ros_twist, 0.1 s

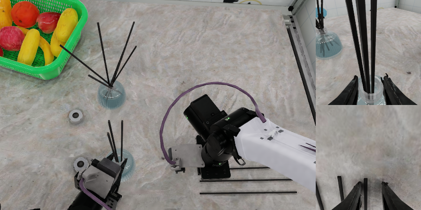R 184 -192 13, 0 -1 -100, 100 4 0, 24. L 180 24 74, 85 -48 -21, -49 -87 -1, 28. Camera 4 -5 708, 45 -9 -89, -3 -100 9

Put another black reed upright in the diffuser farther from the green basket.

right_twist: {linear: {x: -0.007, y: -0.008, z: -0.011}, angular: {x: -0.03, y: 0.06, z: 0.00}}
right_gripper: {position: 0.024}
left_twist: {linear: {x: 0.000, y: 0.000, z: 0.000}, angular: {x: 0.00, y: 0.00, z: 0.00}}
left_gripper: {position: 0.018}
